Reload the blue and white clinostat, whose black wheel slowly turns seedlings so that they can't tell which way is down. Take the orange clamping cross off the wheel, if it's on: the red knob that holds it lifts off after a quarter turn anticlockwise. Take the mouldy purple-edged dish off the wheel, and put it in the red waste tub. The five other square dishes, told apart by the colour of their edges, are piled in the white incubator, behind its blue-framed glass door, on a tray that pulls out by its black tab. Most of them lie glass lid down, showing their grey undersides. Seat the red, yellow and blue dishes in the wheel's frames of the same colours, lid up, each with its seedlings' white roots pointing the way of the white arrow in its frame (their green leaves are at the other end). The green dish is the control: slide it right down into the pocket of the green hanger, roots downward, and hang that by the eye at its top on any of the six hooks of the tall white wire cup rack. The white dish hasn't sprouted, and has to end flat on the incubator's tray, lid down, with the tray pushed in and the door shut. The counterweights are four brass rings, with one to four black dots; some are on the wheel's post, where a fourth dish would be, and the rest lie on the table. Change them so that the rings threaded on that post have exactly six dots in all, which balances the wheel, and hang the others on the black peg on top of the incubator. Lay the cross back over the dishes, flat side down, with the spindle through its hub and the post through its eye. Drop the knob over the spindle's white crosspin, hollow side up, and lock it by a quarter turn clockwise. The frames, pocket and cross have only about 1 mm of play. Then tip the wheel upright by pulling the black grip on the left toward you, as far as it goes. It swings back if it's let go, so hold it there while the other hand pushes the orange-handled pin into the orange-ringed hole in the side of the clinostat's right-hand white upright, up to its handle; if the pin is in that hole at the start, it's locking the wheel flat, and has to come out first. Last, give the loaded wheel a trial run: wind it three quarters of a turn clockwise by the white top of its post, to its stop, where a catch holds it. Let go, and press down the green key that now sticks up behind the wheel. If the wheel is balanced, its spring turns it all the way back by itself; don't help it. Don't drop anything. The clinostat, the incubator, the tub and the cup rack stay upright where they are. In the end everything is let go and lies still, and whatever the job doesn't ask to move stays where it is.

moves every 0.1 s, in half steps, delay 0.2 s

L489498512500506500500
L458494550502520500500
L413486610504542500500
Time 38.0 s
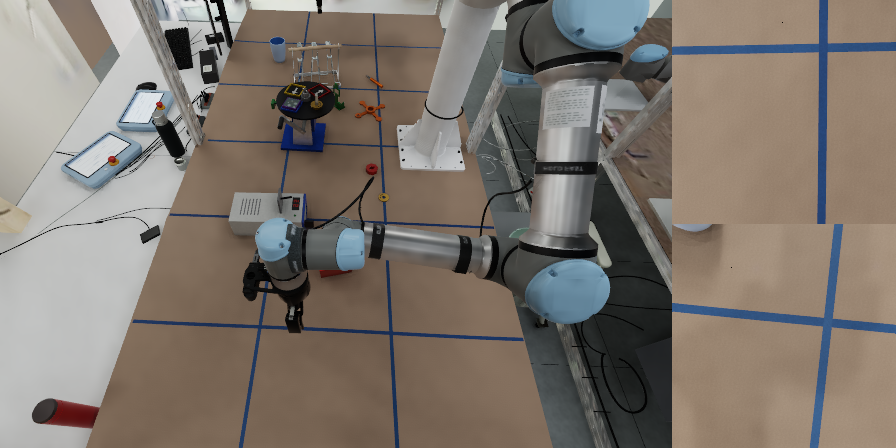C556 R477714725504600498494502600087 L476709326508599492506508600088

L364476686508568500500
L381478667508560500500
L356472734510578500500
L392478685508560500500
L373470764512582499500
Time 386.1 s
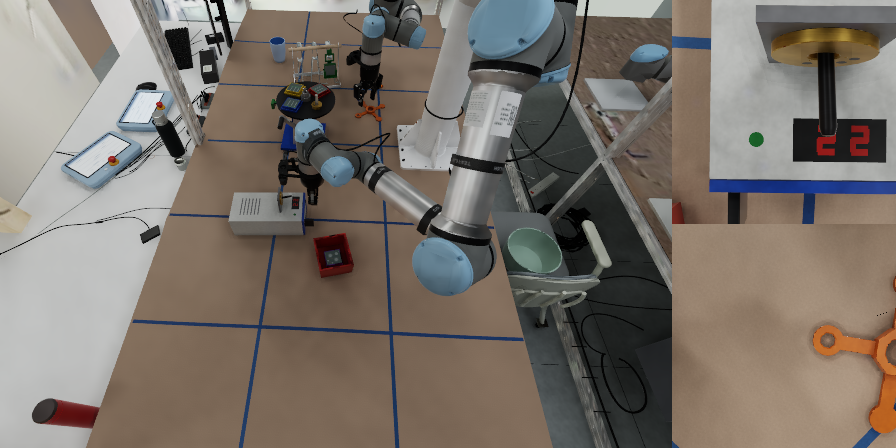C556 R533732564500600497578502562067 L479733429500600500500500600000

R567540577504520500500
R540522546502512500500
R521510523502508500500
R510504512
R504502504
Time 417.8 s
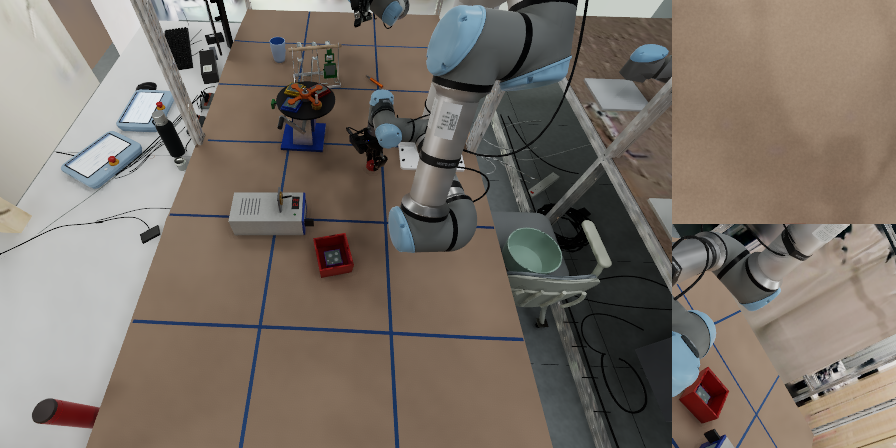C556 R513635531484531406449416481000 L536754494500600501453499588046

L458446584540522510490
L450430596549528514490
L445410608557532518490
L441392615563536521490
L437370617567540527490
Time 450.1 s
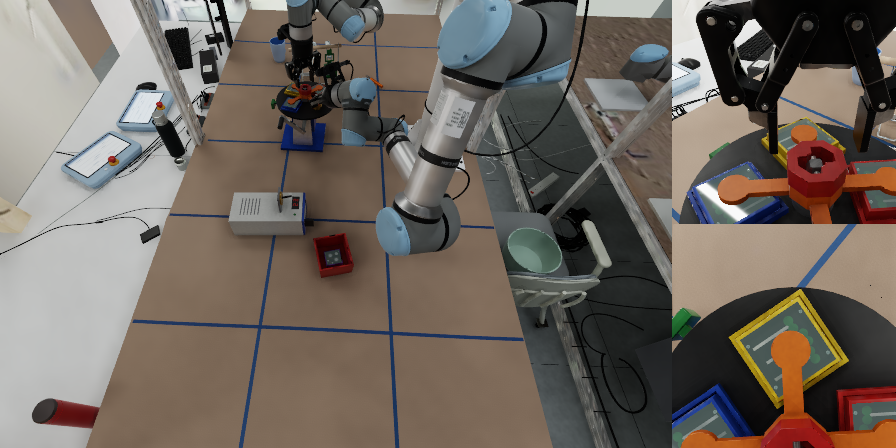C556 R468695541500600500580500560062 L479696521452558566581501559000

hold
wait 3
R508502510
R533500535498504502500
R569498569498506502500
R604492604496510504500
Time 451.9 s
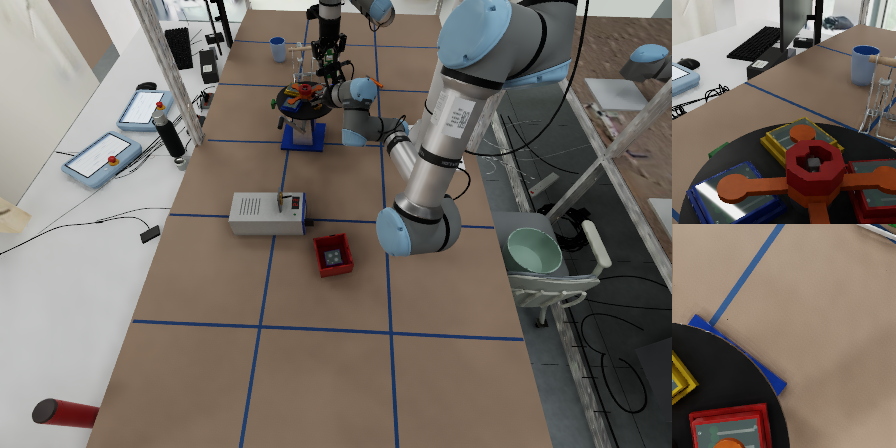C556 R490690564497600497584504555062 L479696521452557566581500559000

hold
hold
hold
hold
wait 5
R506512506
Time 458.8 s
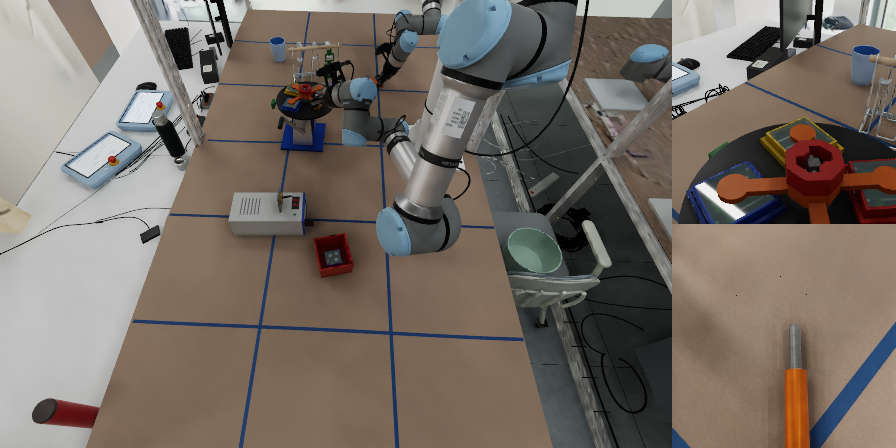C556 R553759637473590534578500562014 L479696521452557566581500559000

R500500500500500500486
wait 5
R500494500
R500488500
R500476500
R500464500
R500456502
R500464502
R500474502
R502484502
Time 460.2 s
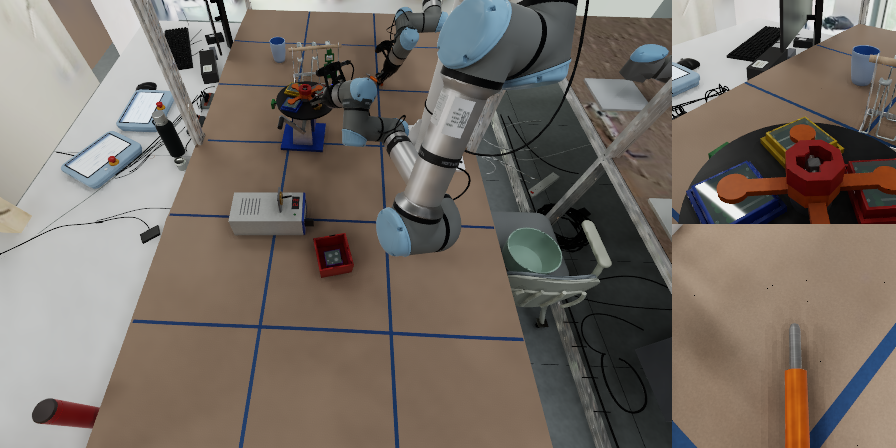C556 R553755637473590534578500562014 L479696521452557566581500559000

R502490502
R502494502
hold
hold
hold
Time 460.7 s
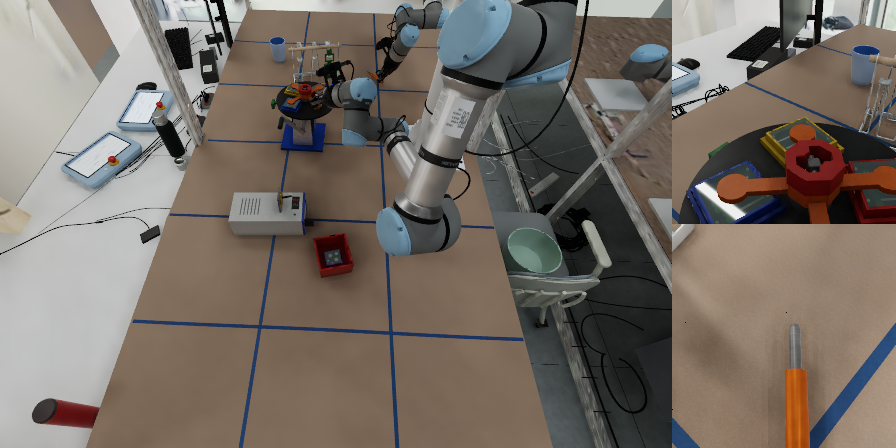C556 R553753637473590534578500562014 L479696521452557566581500559000

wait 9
R498500496
R496500492500494498490
R489498484498488496490
R483496477498478494490
R476494465496468492490
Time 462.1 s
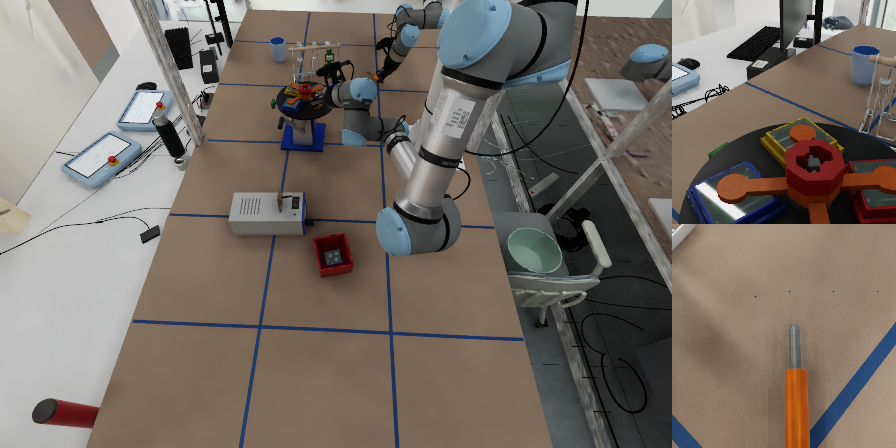C556 R553753637473590534577500563014 L479696521452557566581500559000

R468490455494460490490
R462486448494452490490
R453482440494444490490
R449478434492438490490
R445474430492432492490
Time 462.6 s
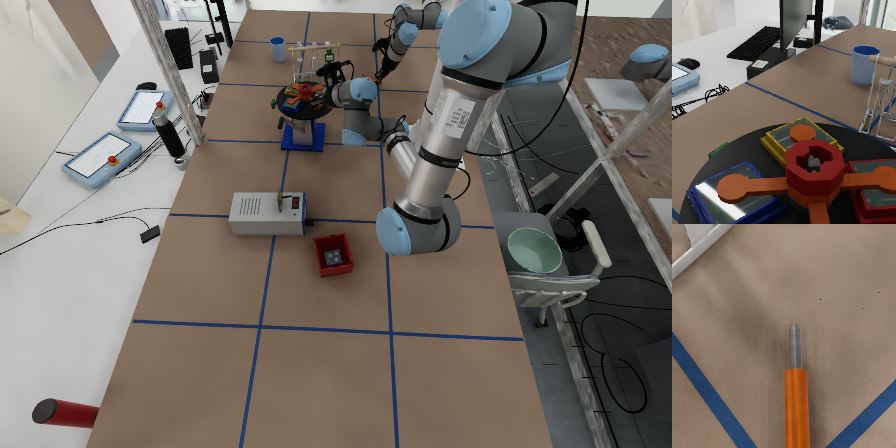C556 R548752631471592526564498577014 L479696521452557566581500559000

R441468426492428496490
R437464425494424498490
R435460425494424502490
R433456427496424506490
R435452431496426508490
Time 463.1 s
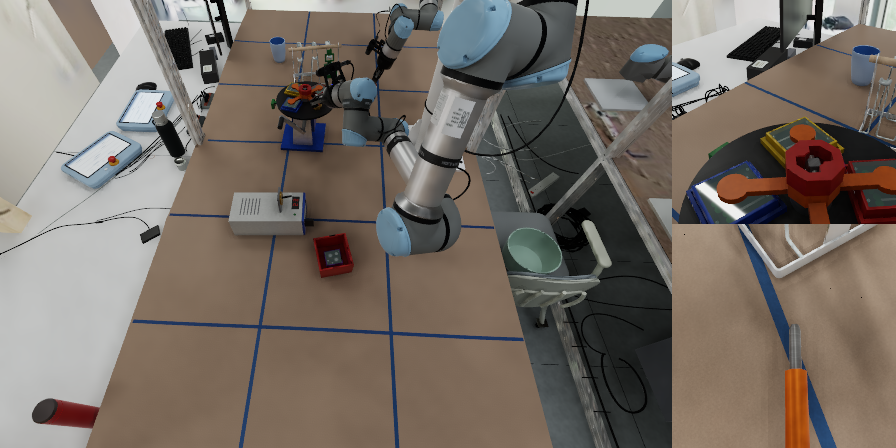C556 R540748620467594510531500595014 L479696521452557566581500559000

R435450435498428510490
R439450441499432512490
R444452446501436514490
R450456454501444514490
R456460462501452514490
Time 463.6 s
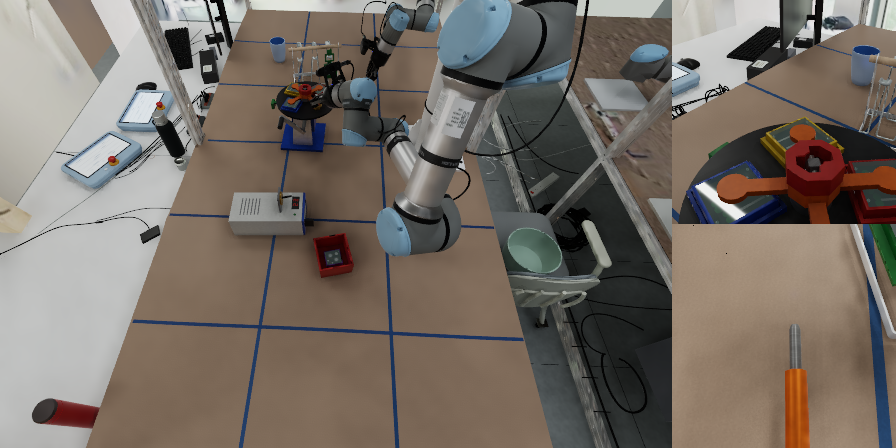C556 R530741609462592496494502600014 L479696521452557566581500559000

R465468469501462512490
R475476479500472510490
R483484487500482506490
R490490492500490504490
R494494496
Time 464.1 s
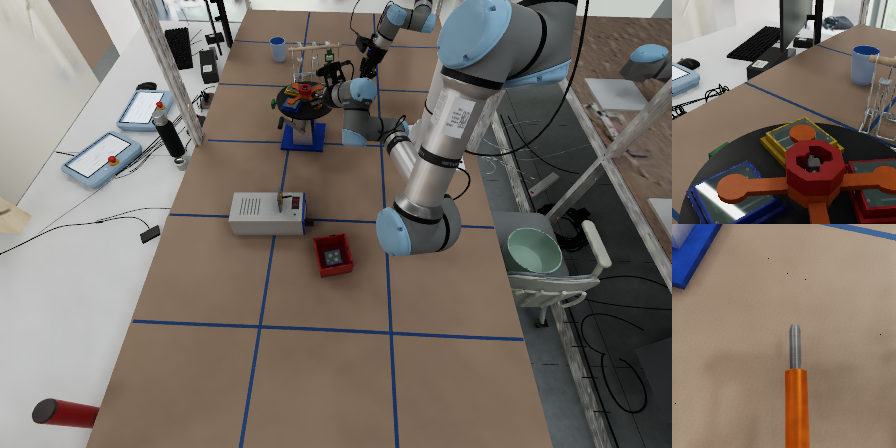C556 R525736604458590487473501596014 L479696521452557566581500559000

hold
hold
hold
hold
R498502500
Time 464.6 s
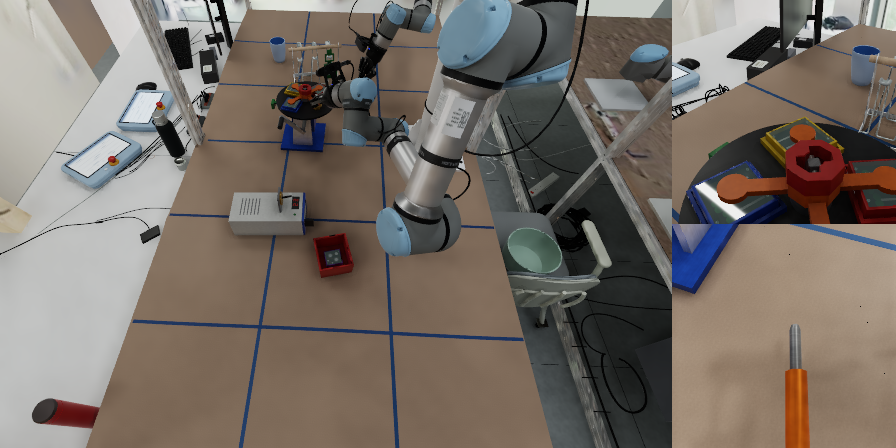C556 R524735604458590486470501596014 L479696521452557566581500559000

R494508498502494498490
R486518495504488496490
R478530489508480492490
R465540481510472490490
R451546474509462488490
R437548469509454488490
R422546461509446488490
R406540458507440488490
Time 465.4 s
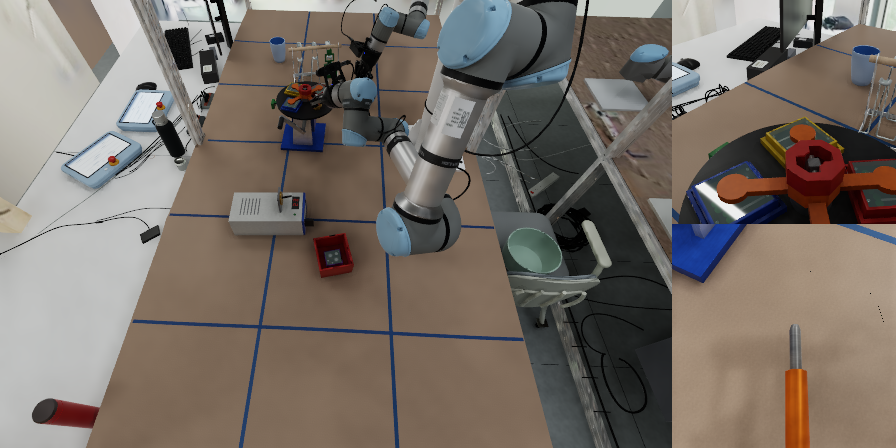C556 R519740601464592485458498591014 L479696521452557566581500559000

R392530453505434488490
R378516449501430488490
R368500450498426490490
R358482450494424494490
R352462452492422496490
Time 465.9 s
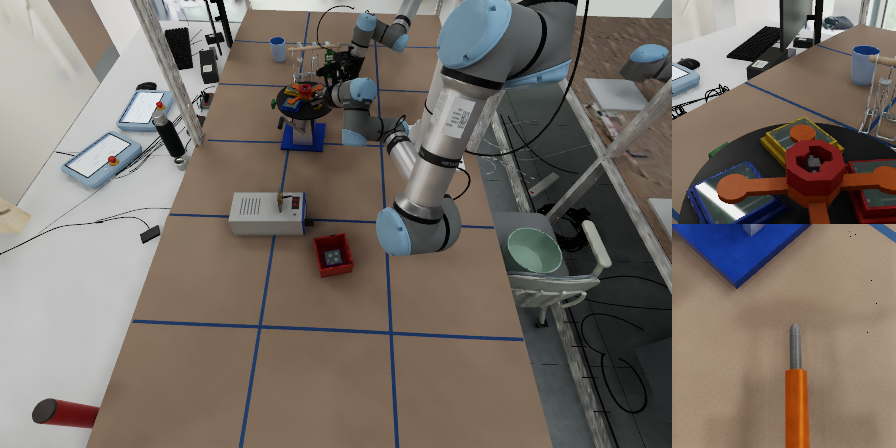C556 R503745594476595478430499572014 L479696521452557566581500559000

R350446456488424501490
R352430462486426503490
R359420468484430505490
R369412474484434507490
R381412479484440509490
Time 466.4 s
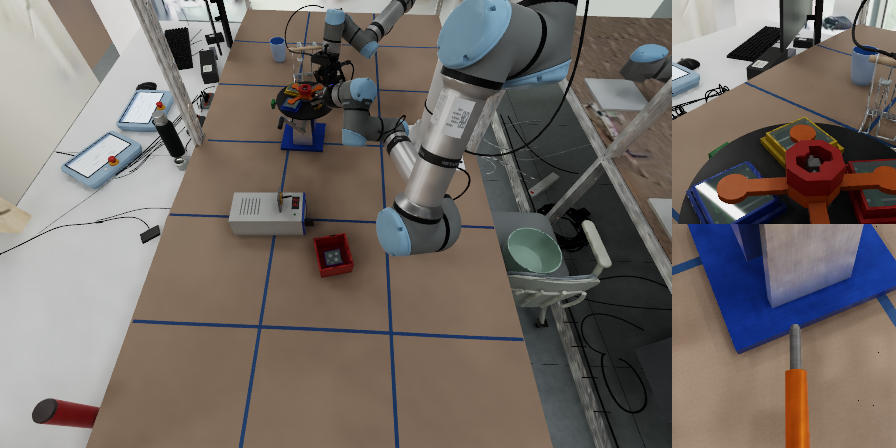C556 R481739588488593466408503539014 L479696521452557566581500559000

R397416484486448509490
R417428489488458509490
R442446494490470506490
R464464498494482504490
R480478499496490502490
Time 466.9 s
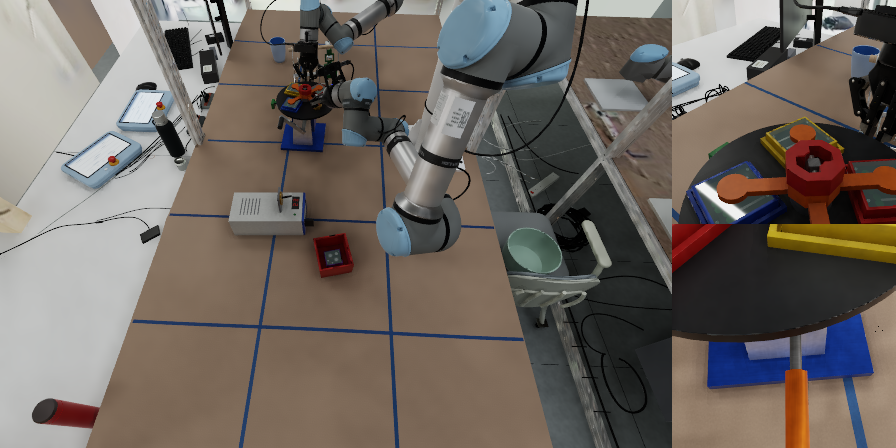C556 R465727585495590457401501512014 L479696521452557566581500559000

R490488498
R496494500
hold
hold
hold
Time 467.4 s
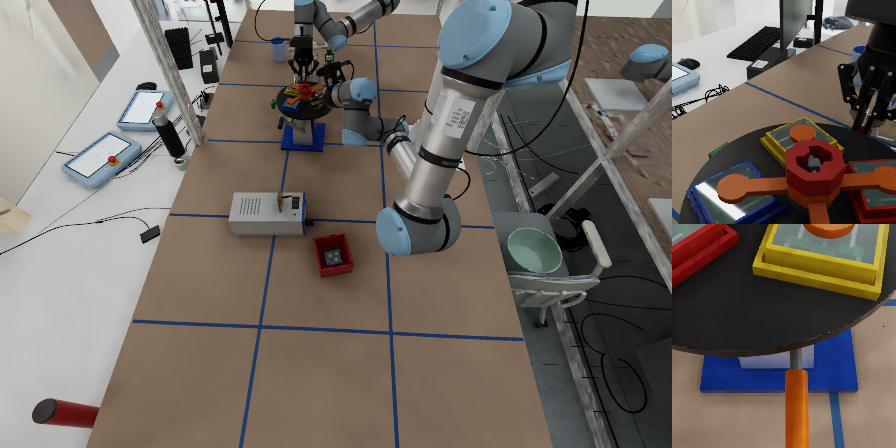C556 R463724585496589455400500508014 L479696521452557566581500559000

hold
L494500498496504500500
L480504495482510503500
L461508484464520504500
L443510470446532504500
L430504455432540503500
L425494441428546499500
L431482431432548495500
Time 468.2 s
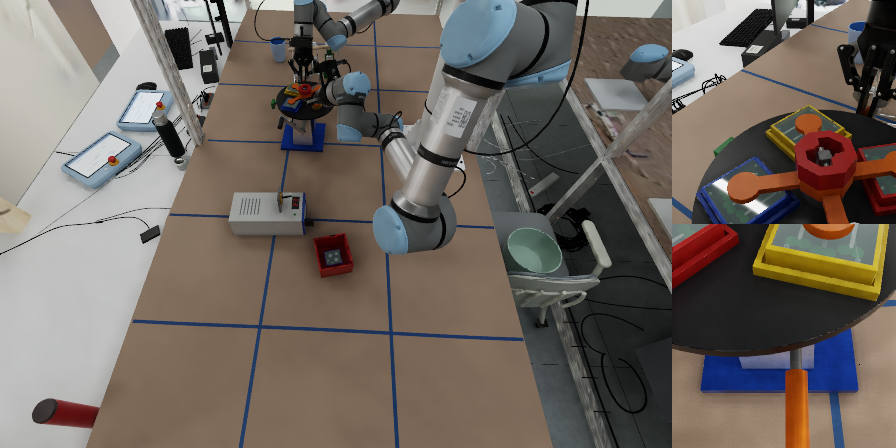C556 R463724585496589455400500507014 L474697519457567560586511550000

L443474432442544490500
L458472444456534490500
L474478461472522491500
L485484477484512495500
L493492488492506496500
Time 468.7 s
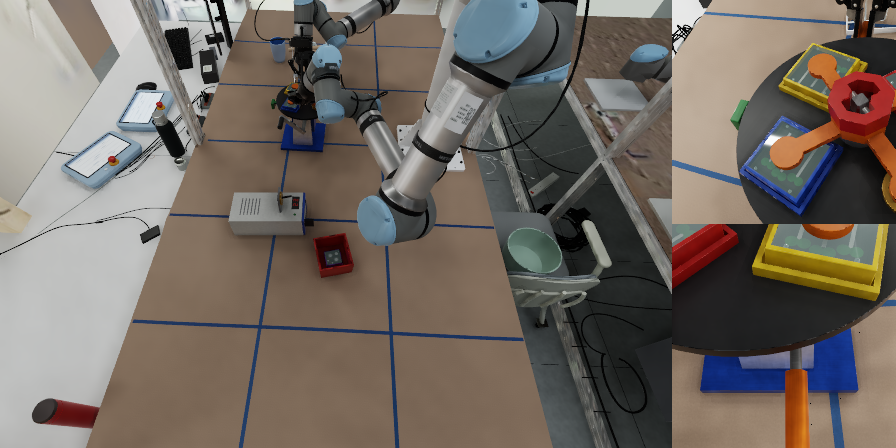C556 R463724585496589455400500508014 L465695510470585544595520525000

L496496494
hold
hold
hold
hold
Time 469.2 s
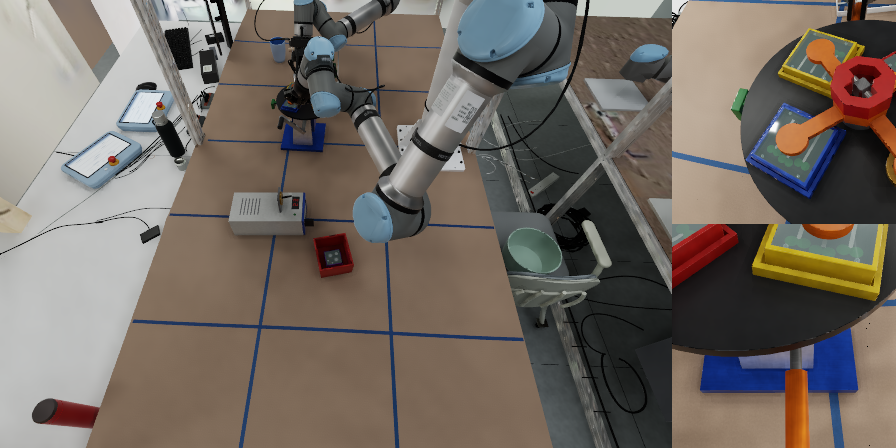C556 R463724585496589455400500508014 L464694508473587542596520521000

hold
L494504498496502500500
L480514489486506499500
L457528474472512495500
L436536455456518490500
L421538439443524484500
L419530425437528477500
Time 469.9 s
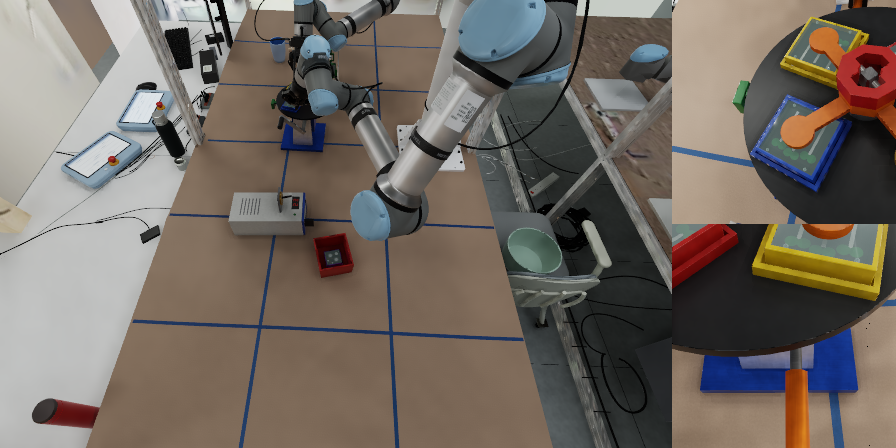C556 R463724585496589455400500508014 L461696506475590536597520517000

L425516421439528471500
L437498423445528466500
L453486432457524466500
L468482447469518471500
L480484465481510479500
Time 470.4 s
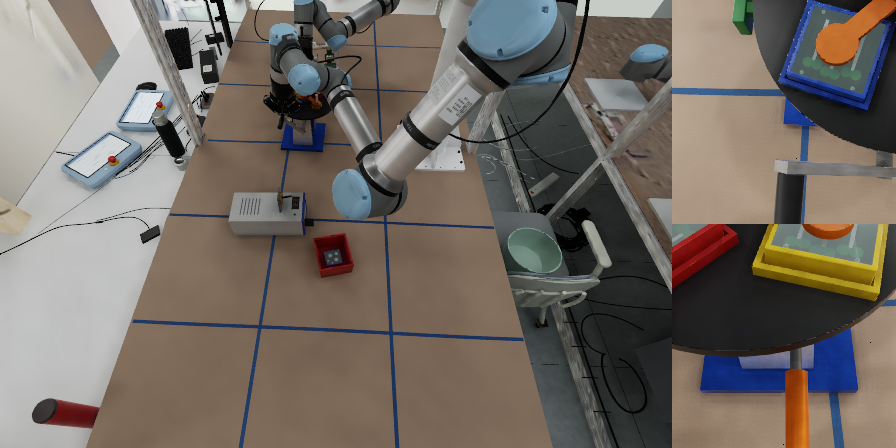C556 R463724585496589455400500508014 L449699495491599508600509498000

L491488480490506488500
L496494490494502494500
L498496496
hold
hold
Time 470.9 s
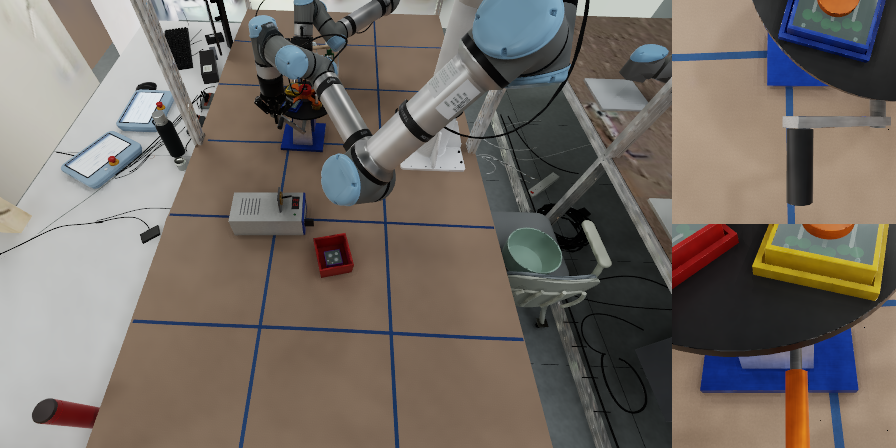C556 R463724585496589455400500507014 L447697491500600500600500493000

hold
hold
hold
L500506508500500500530
L503514518500500500530
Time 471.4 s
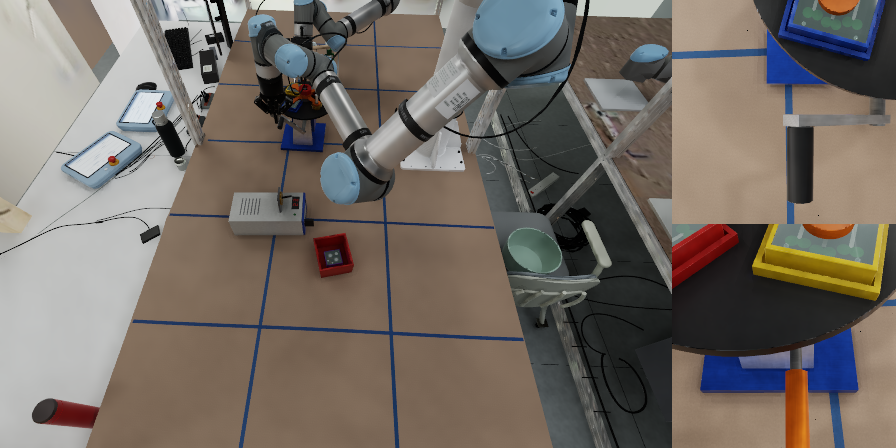C556 R463724585496589455400500507014 L447697491500600500600500493000

L503520528500500500530
L506524536502502500529
L508528540502502500515
L508528540
L508528540
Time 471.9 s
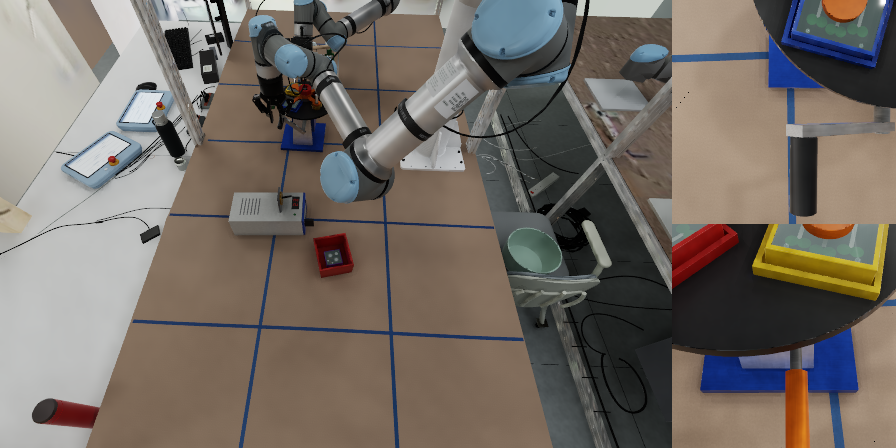C556 R463724585496589455400500507014 L447699494500600500600500493030

L508528540
L508528542
L508528542
L505536534
L505542524
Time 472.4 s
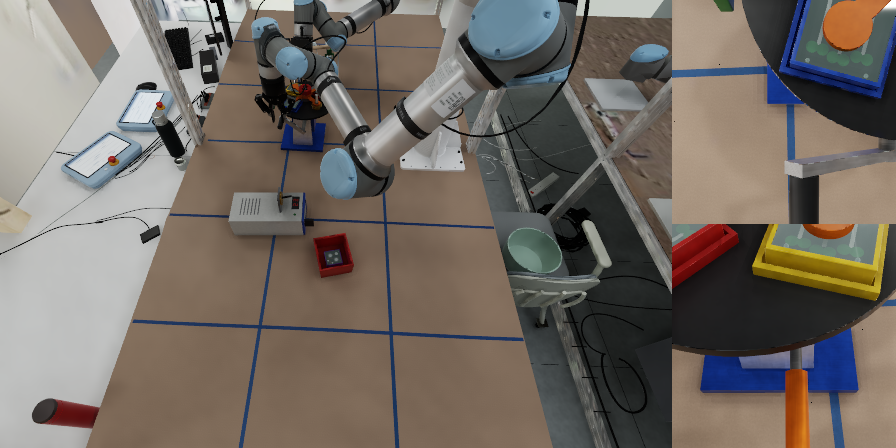C556 R463724585496589455400500507014 L447703499499600500600501493030

L505546516
L504542510
L514532505
L524524499
L532508499
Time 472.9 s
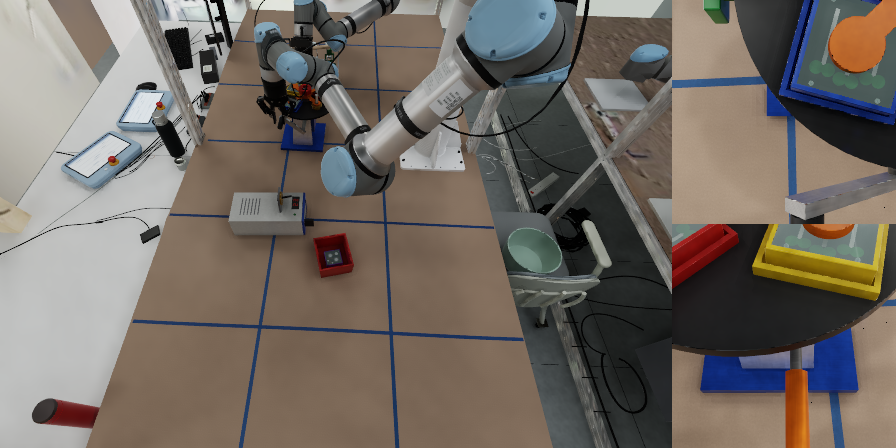C556 R463724585496589455400500507014 L447708502499600500600501493030

L538494498
L536486498
L538482498
L542482498
L542486498
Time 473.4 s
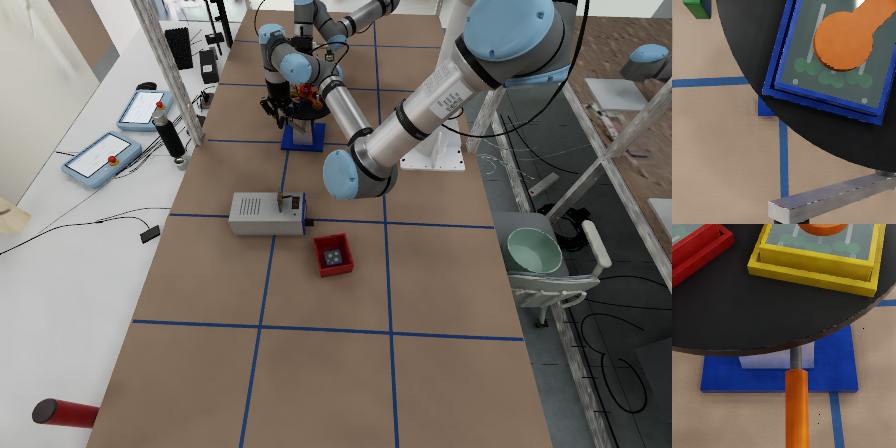C556 R463724585496589455400500507014 L451707502499600500600501493030

L546486498
L548488498
L544490498
L546490498
L548492498
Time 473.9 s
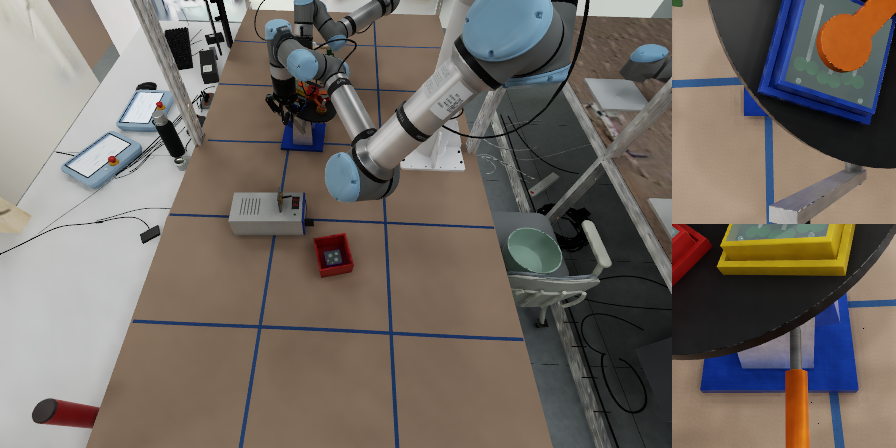C556 R463724585496589455400500507014 L456704502499600500600501493030

L546494498
L548496498
L550498498
L546498498
L548502498
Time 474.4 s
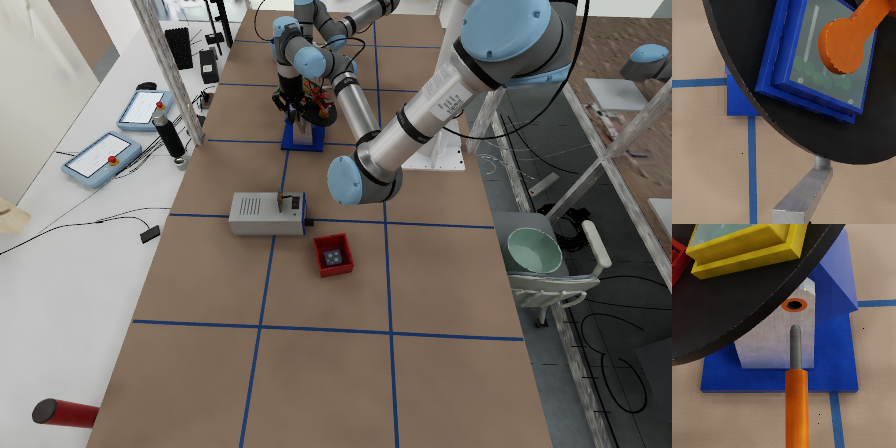C556 R463724585496589455400500507014 L462702501499600500600501493030

L550504498
L546504498
L548508498
L546508498
L546510498
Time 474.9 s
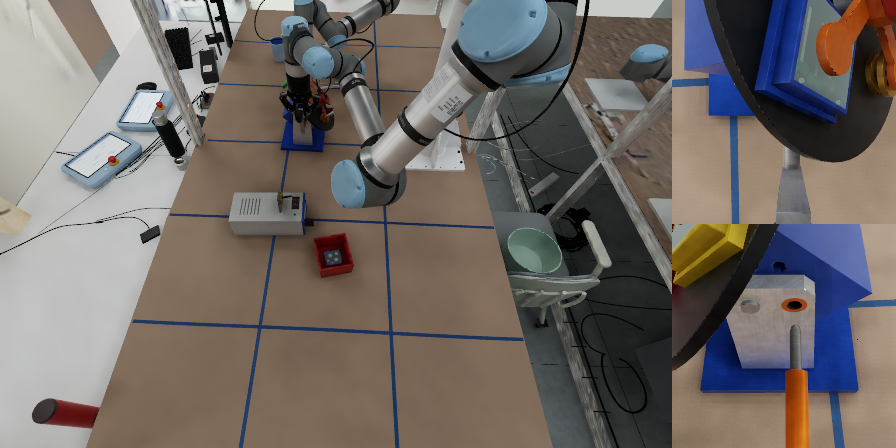C556 R463724585496589455400500507014 L468702501499600500600501493030

L544512498
L540514498
L538514498
L536514498
L528512499
